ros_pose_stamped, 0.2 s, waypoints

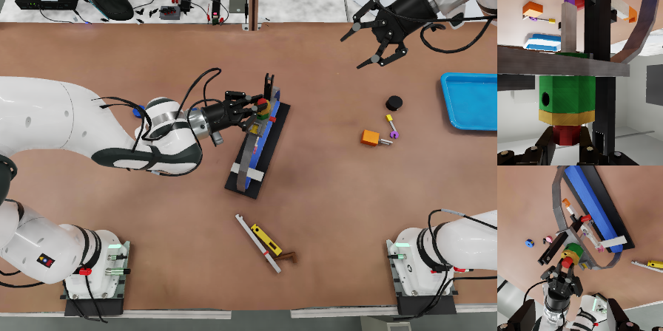R 413 -214 485, -9 66 -75, -75 -54 -38, 70. L 394 -4 304, 42 -90 -11, 91 42 -1, 26. Camera -88 36 1046, 36 0 -93, -1 -100 0
right_pose: {position: {x: 0.4134, y: -0.2138, z: 0.4851}, orientation: {x: -0.858, y: 0.370, z: 0.185, w: 0.304}}
right_gripper: {position: 0.0699}
left_pose: {position: {x: 0.3941, y: -0.0037, z: 0.3039}, orientation: {x: 0.398, y: 0.630, z: -0.361, w: 0.561}}
left_gripper: {position: 0.0263}

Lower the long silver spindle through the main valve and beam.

right_pose: {position: {x: 0.4136, y: -0.2135, z: 0.4851}, orientation: {x: -0.858, y: 0.369, z: 0.186, w: 0.304}}
right_gripper: {position: 0.0704}
left_gripper: {position: 0.0602}
